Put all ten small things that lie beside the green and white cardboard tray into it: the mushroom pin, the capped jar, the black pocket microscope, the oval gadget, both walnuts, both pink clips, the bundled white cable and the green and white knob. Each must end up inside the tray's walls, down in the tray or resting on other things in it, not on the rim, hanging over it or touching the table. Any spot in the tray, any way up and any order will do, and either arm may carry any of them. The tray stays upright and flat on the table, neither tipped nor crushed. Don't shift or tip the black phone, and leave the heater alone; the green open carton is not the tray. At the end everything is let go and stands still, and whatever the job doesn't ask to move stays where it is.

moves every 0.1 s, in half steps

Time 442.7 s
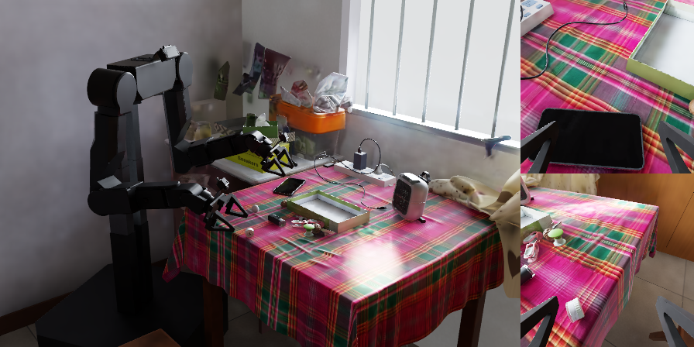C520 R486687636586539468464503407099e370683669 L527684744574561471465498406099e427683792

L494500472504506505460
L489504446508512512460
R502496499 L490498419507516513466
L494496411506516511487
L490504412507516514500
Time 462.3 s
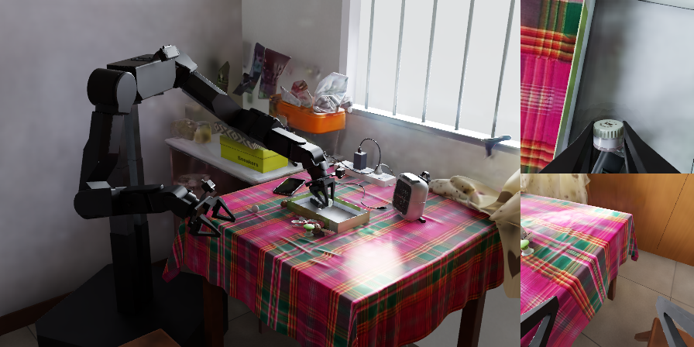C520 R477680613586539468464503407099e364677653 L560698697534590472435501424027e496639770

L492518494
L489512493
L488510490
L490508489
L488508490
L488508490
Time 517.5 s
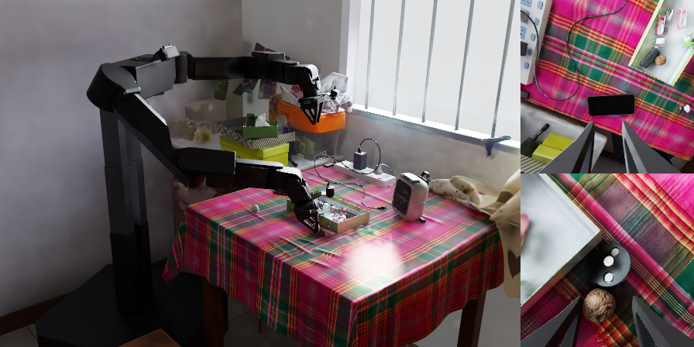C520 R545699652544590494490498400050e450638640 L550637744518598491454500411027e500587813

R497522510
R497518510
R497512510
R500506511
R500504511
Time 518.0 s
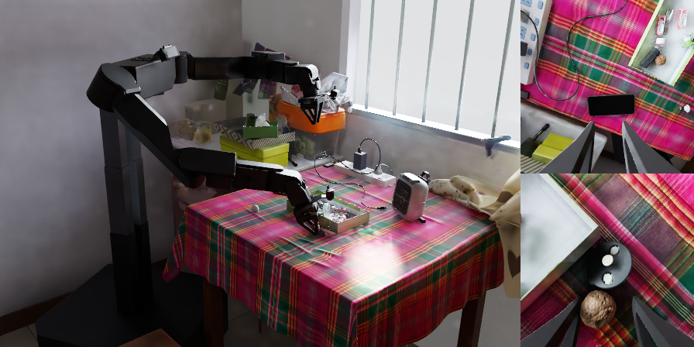C520 R545701651543590494490498401050e450639641 L550637744518598491454500411027e500587813

R500504513
R500504511
R499506509
R499504504
hold
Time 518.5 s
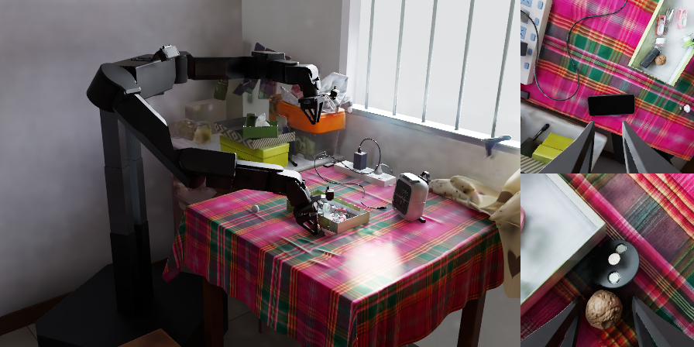C520 R545702653543590495490500400050e450639641 L550637744518598491454500411027e500587813

hold
hold
R500498500500500500460
R500498500500500500460
R500498500500500500462
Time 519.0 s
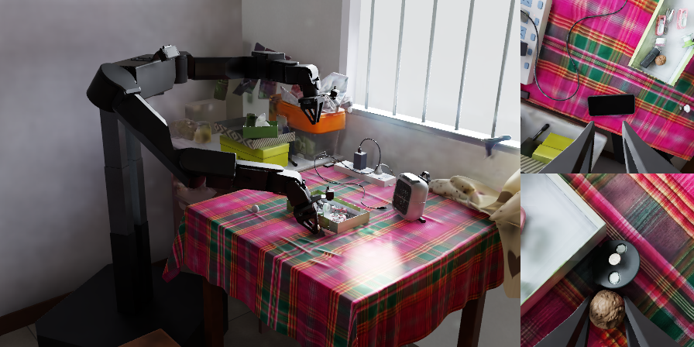C520 R545702653543590495490500400031e450639641 L550637744518598491454500411027e500587813

R500498500500500500469
R500498500500500500469
R500498500500500500469
R500472500498494501490
R501446502497490503490
R502426523495476504490
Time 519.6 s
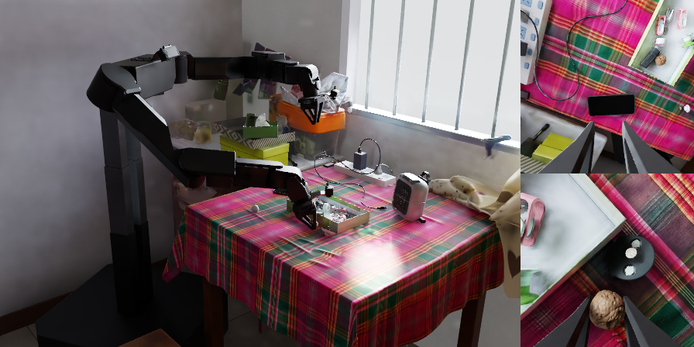C520 R543698657539592499496501400031e450639641 L550637744518598491454500411027e500587813

R500420530494468506490
R500436547494466506490
R498460558492466507490
R495482544494476506490
R496488554496476506490
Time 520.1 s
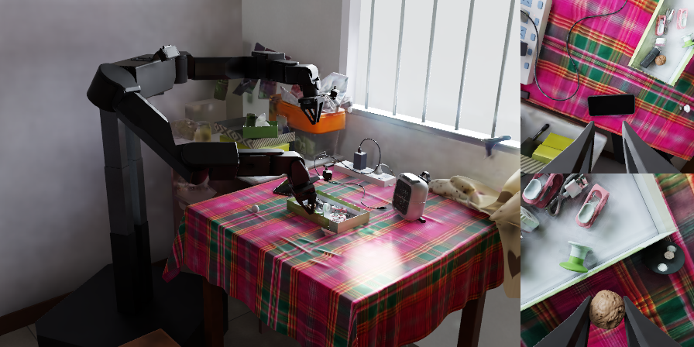C520 R540691668530595505521498402031e452634640 L550637744518598491454500411027e500587813

R495484570496470506490
R500482559495474504490
R501482557495474504490
R498486554494474508490
R498490558494474508490
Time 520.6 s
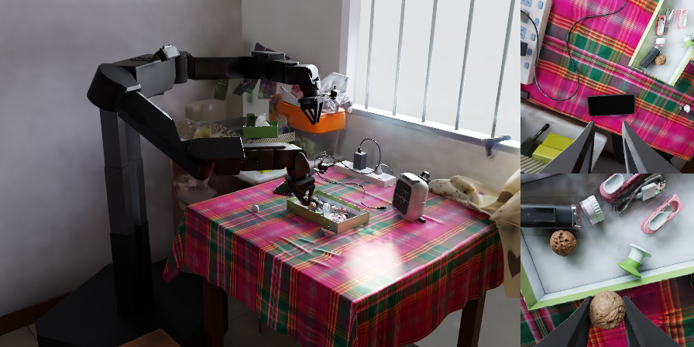C520 R538690683521597509544499410031e457632645 L550637744518598491454500411027e500587813

R498494558494476506490
R496502548494478506490
R498508535494480506490
R500506519496486506490
R506510504495494504490
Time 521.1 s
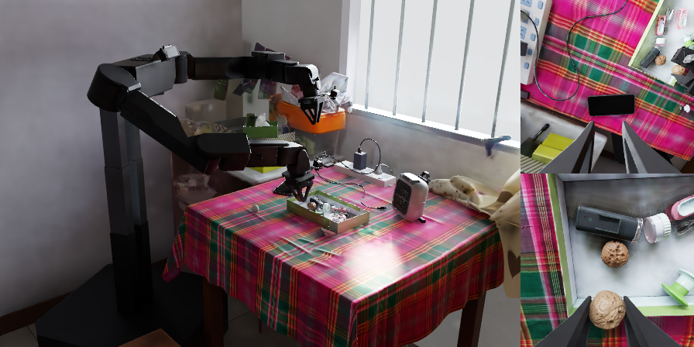C520 R535693695513598511559501419031e461631653 L550637744518598491454500411027e500587813

R508514493496496499490
R506516492
R504514492494498502490e512482509
R502516495494496502490e513480512
R506510494494496500490
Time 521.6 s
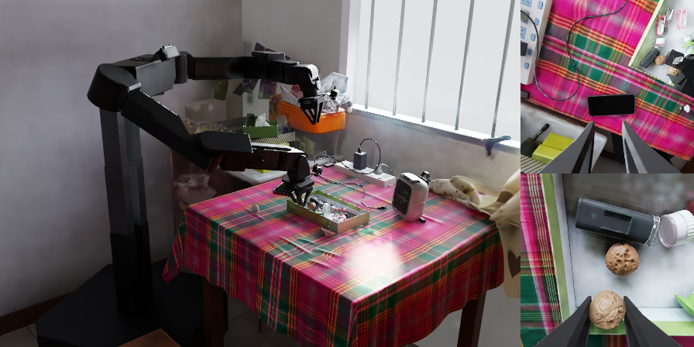C520 R535698696511599511561502421031e462629655 L550637744518598491454500411027e500587813

R510504492495498498490
R510506492
R508502493496498499490
R506496494
R507494491
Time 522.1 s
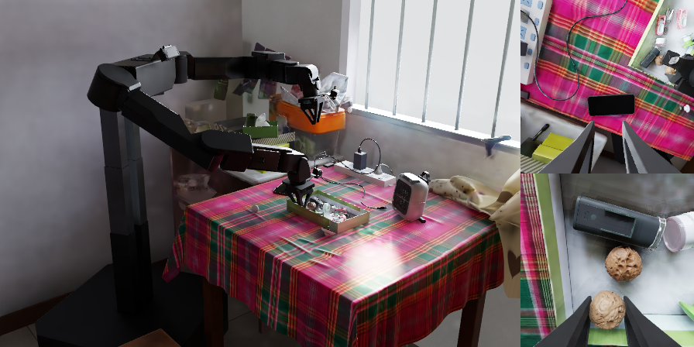C520 R535700696511599511562502422031e463629657 L550637744518598491454500411027e500587813

R507492491
R507492491
R508492493
R508492493
R505496496
R500498500
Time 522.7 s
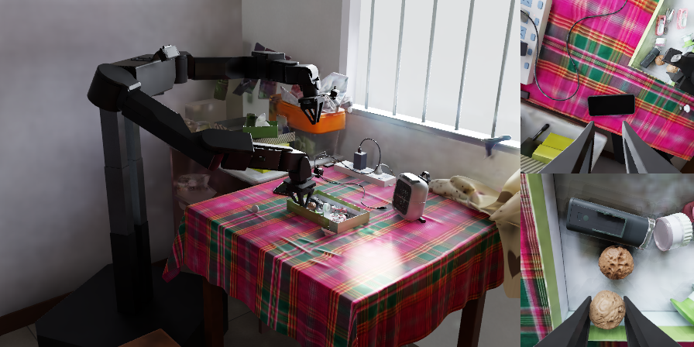C520 R536699695512599510562501422031e463628657 L550637744518598491454500411027e500587813

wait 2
R500500500500500500531
R500500500500500500531
R500500500500500500528
R500500500500500500509
hold
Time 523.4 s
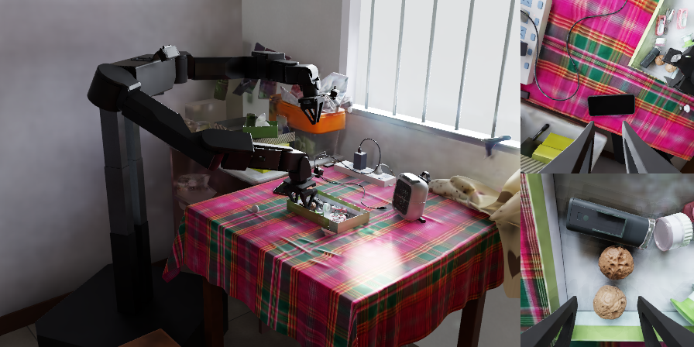C520 R536699695512599510562500422060e463628656 L550637744518598491454500411027e500587813

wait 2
R501476497501502496500
R502450495502502493500
R513446472508504482500
R527456433510514475500
R520474425508514482500
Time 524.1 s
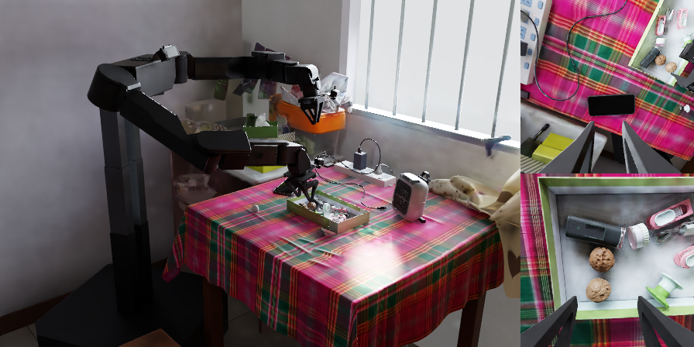C520 R539690691523596512559496419060e460628649 L550637744518598491454500411027e500587813

R517488430508512482500
R523494434511512477500
R517500441508512482500
R513510423507514485500
R515516422510514481500
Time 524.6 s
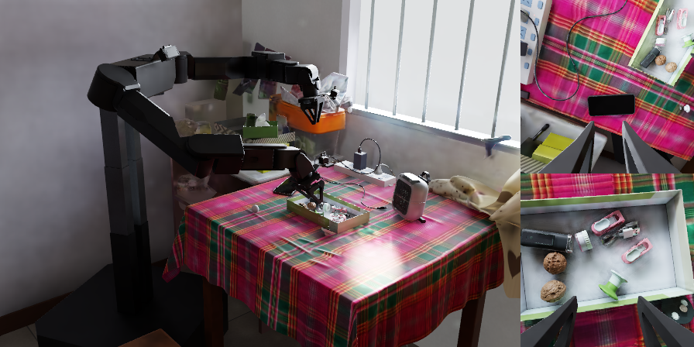C520 R547686678544588517551491414060e456628640 L550637744518598491454500411027e500587813

R509518429508514487500
R507522419508516487500
R515518416510518481500
R505522430507514491500
R501526432504514494500
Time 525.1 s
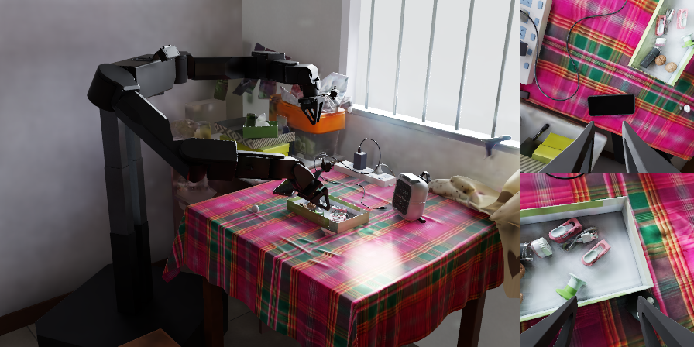C520 R552686665559579519542490410060e452629634 L550637744518598491454500411027e500587813

R507522438507512489500
R507526430508514487500
R504536418507516489500
R498552429506516492500
R492560443504514494500e487528507
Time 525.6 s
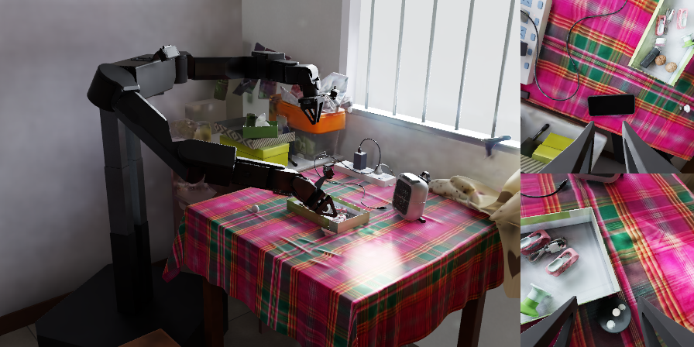C520 R557688654571568518534489407060e451630634 L550637744518598491454500411027e500587813

R489554468506510498500
R488550483508508504500
R492540503
R496534506
R493532498
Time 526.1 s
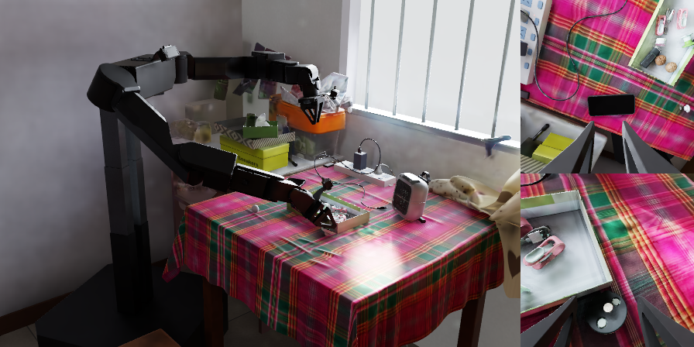C520 R556695651572567518531491405060e451633636 L550637744518598491454500411027e500587813

R490532491
R491532493
R490532497
R492532501
R493524498
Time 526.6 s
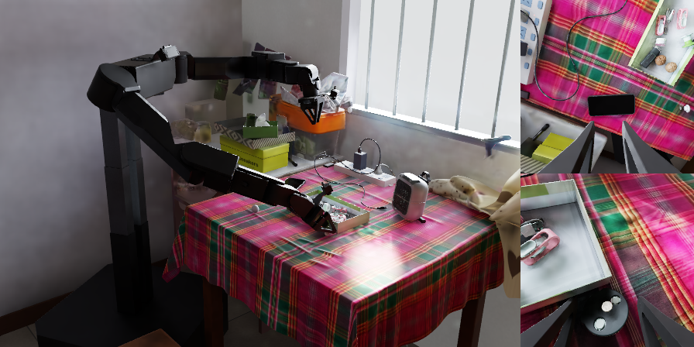C520 R556698651572567517531492405060e452633638 L550637744518598491454500411027e500587813

R492520496
R492514496
R493512498
R493510498
R494510500
R496510499
R496508499
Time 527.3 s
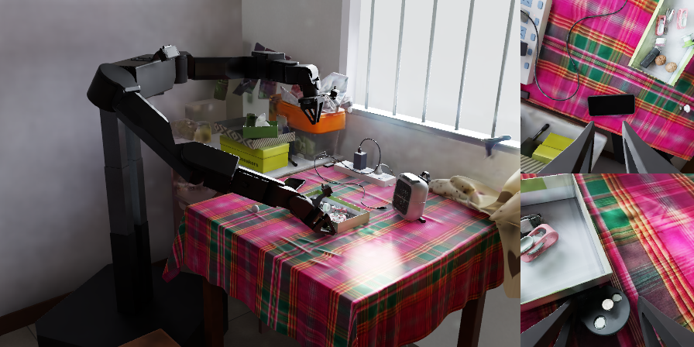C520 R556700650572567517530492405060e452633638 L550637744518598491454500411027e500587813

R495508498
R498504501
hold
hold
hold
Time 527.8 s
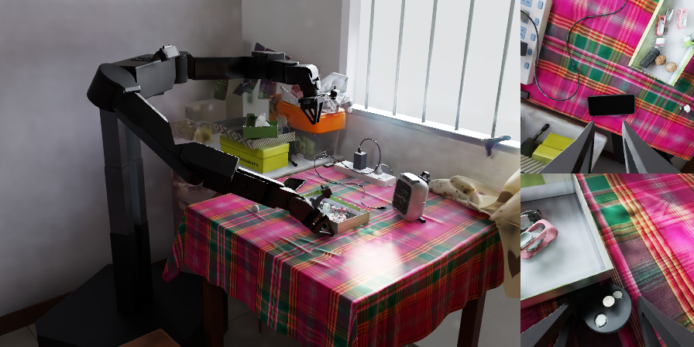C520 R555701650572568517530492405060e452634639 L550637744518598491454500411027e500587813

R501498497500500500460
R502498499499500498460
R502498499499500498460
R501498502500500500460
R501498502500500500460
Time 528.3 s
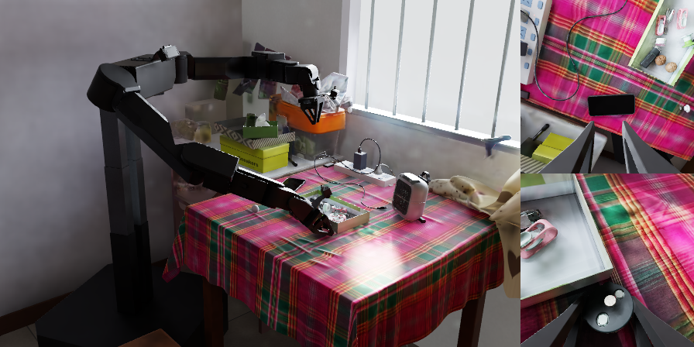C520 R555701650572568517530492405046e451634638 L550637744518598491454500411027e500587813

R501498502500500500460
R497468497
R492438494
R497424497
R500434489499502496490
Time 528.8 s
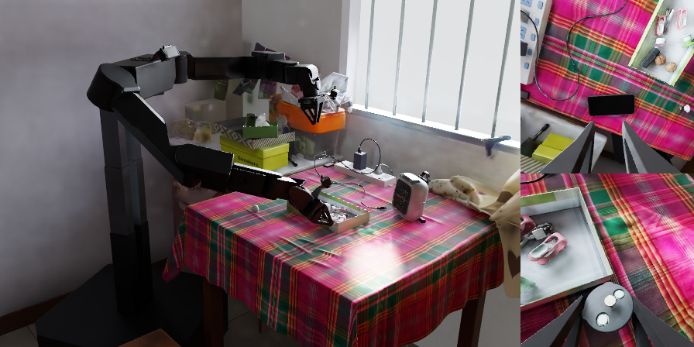C520 R554692651570569516530491405046e449633634 L550637744518598491454500411027e500587813

R513458519496508501490
R527464546497510503490
R532478561496510506490
R539476573495508504490
R538482559492510503490
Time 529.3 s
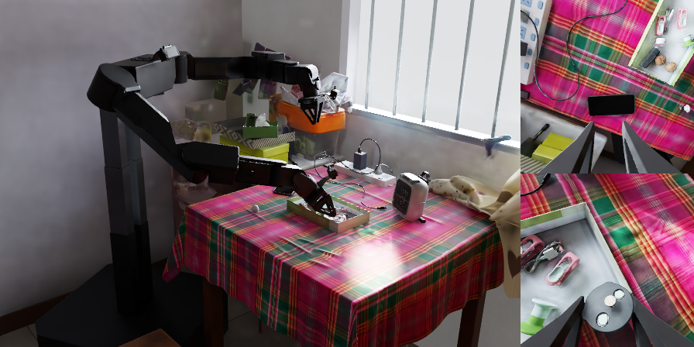C520 R559689661568573505521488403046e453633640 L550637744518598491454500411027e500587813

R529494534493510505490
R519504517496508506490
R511510502495506504490
R509510495496506501490
R506514492
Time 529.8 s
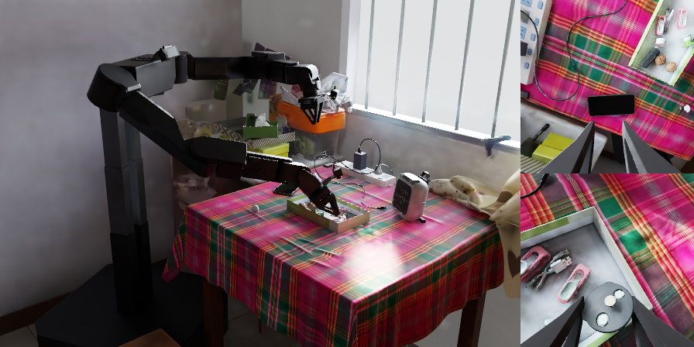C520 R562692665565576500516486402046e458632649 L550637744518598491454500411027e500587813

R505512496
R506510498496502501490
R504510501
R507508502
R506504500
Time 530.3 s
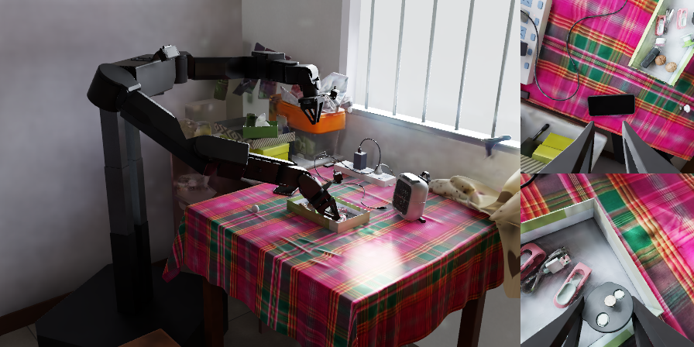C520 R562696666565576499515485402046e460632652 L550637744518598491454500411027e500587813

R504500494
R506492494
R507490495
R505492496
R505490496
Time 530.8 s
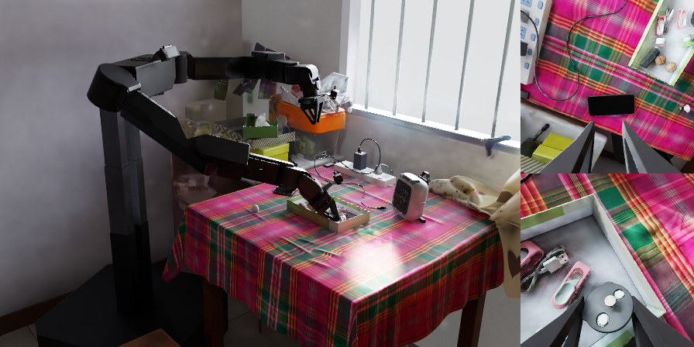C520 R562696666565576499515485402046e460632653 L550637744518598491454500411027e500587813

R505490496
R505490496
R505492496
hold
hold
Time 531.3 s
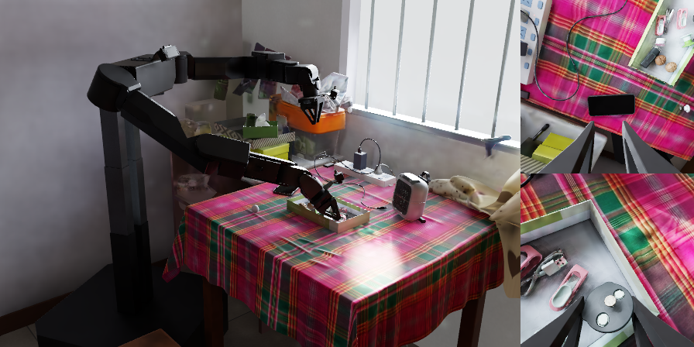C520 R563695665565576498515485402046e460631653 L550637744518598491454500411027e500587813

hold
hold
R499502503501502502514
R499502503501502502512
R501500504500500500511
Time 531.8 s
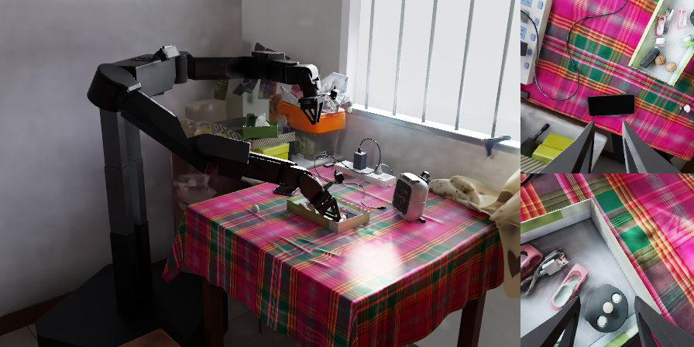C520 R563695666565576498515485402055e460631653 L550637744518598491454500411027e500587813

hold
hold
hold
hold
R494472502500498500500
R487446507501494502500
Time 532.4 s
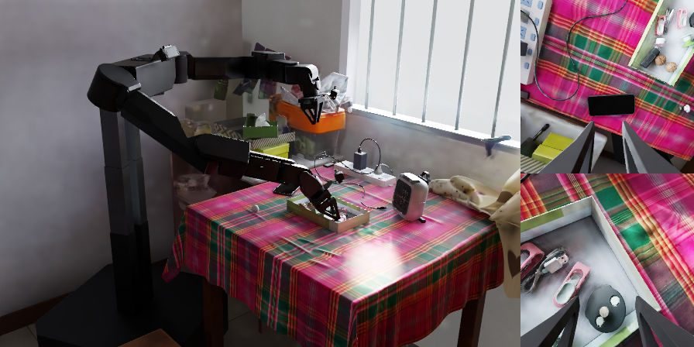C520 R562693667563578498516484402056e460632651 L550637744518598491454500411027e500587813

R467450520502482499500
R440478515501478504500
R423500521502474506500
R440518523502482506500
R442514529502482506500
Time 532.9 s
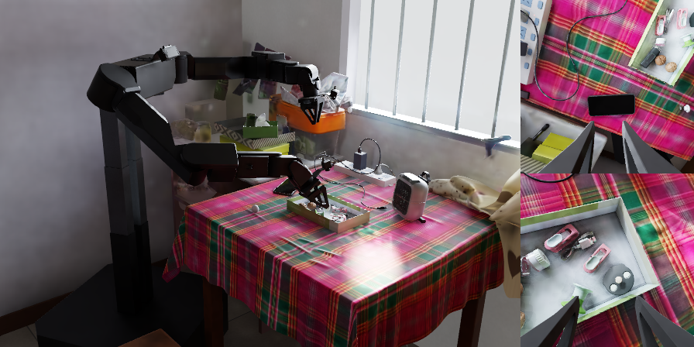C520 R552686671560579507531484406056e451635638 L550637744518598491454500411027e500587813

R434506530503478508500
R418508532503474508500
R438518510501486508500
R440516515501484508500
R431510527501478508500
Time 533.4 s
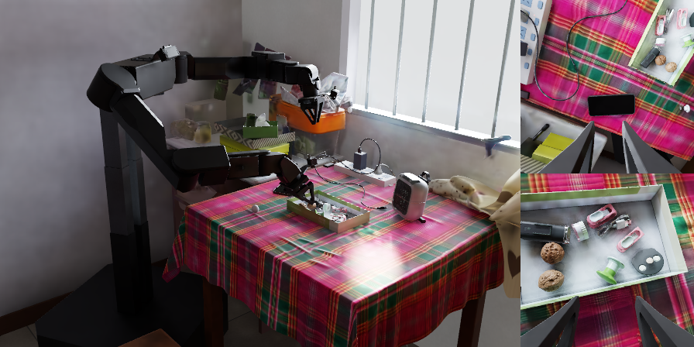C520 R539685678554582517548486413056e445637632 L550637744518598491454500411027e500587813

R417510530501474508500e453526470
R436516512503484508500e462524477
R442514516505486507500
R435504519501480508500
R421502522501476508500
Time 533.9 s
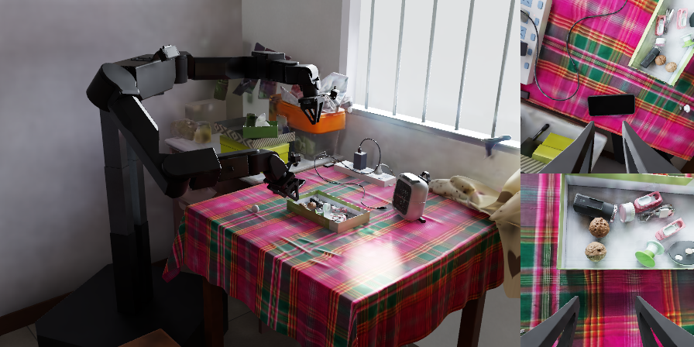C520 R525685684545585526563490423056e439639627 L550637744518598491454500411027e500587813

R440512515502484506500
R436516517501484508500
R425514523500480511500
R425510523501480508500
R426514520501480508500
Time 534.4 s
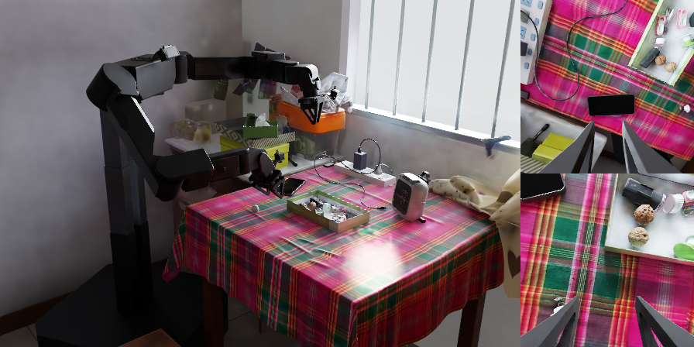C520 R512686689536588532575493434056e434640624 L550637744518598491454500411027e500587813

R425514523501478510500
R426518520501480510500e471518489
R430524519501482510500e470520494
R441540515503484509500
R459542504500486506500
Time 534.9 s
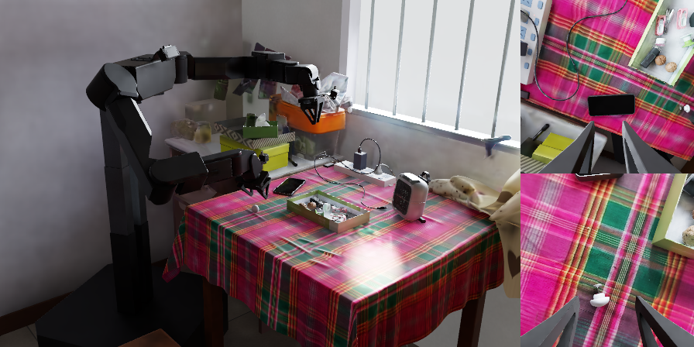C520 R499689695525589538586497449056e431642623 L550637744518598491454500411027e500587813

R471538496498492507500
R480542490498498507500
R486542490
R486542490
R485538495
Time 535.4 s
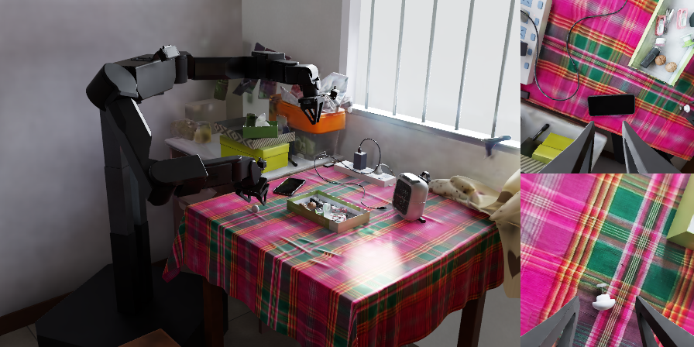C520 R498695695523590538587498451056e431643623 L550637744518598491454500411027e500587813

R486532497
R486532497
R487532498
R485532499
R485524501
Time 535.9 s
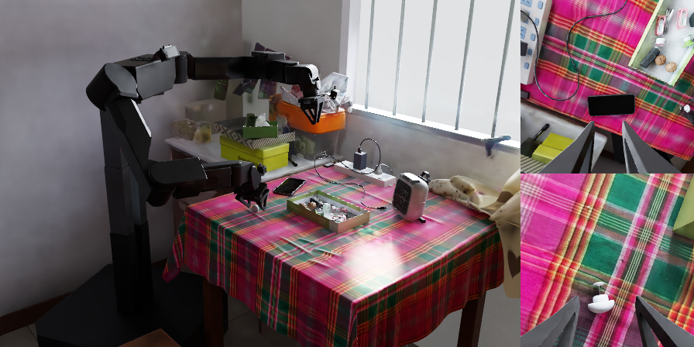C520 R497699693523590537587498450056e430644623 L550637744518598491454500411027e500587813

R487518505
R487514505
R487514505
R487514505
R487514505
R489510504
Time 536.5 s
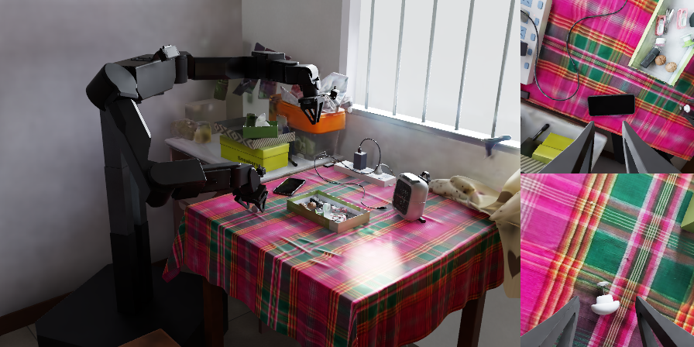C520 R496701694522590537587499450056e429645623 L550637744518598491454500411027e500587813

R494504502
hold
hold
hold
R500500500500500500460
R500500500500500500460
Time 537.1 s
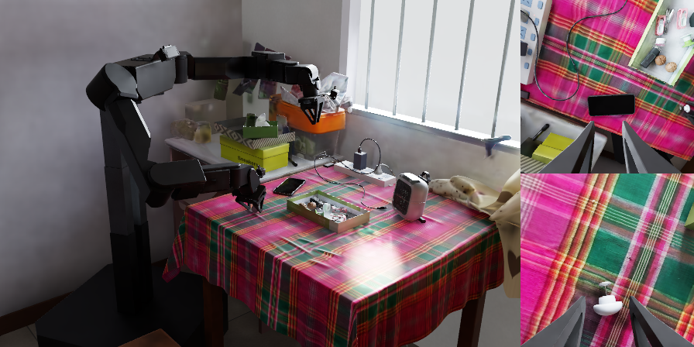C520 R496701694522590537587500450034e429645624 L550637744518598491454500411027e500587813

R500500500500500500460
R498500501500500500475
R500500500500500500475
R500500500500500500475
R502474499500504500490
R503446501497508499490
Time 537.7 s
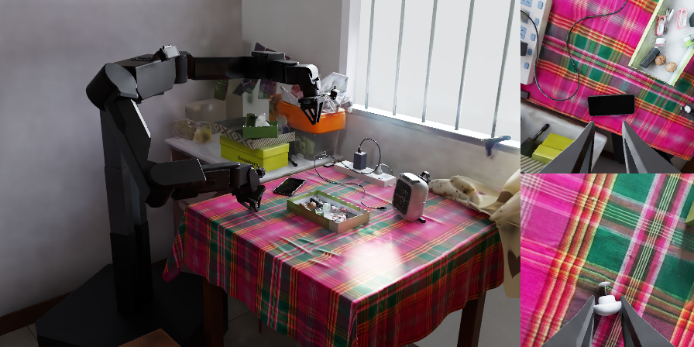C520 R495700694521591535586500449025e430645624 L550637744518598491454500411027e500587813

R537424502497518497490
R571414498494526494490
R594434496491526493490
R596456502495522491490
R586486490492524496490
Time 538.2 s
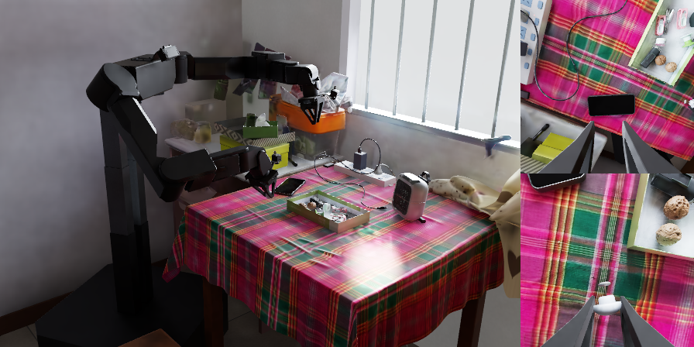C520 R509689694529592525574495433025e438642629 L550637744518598491454500411027e500587813

R582494481491524499490
R589488483491524499490
R590484485490524497490
R588486485492524496490
R585488482493526498490
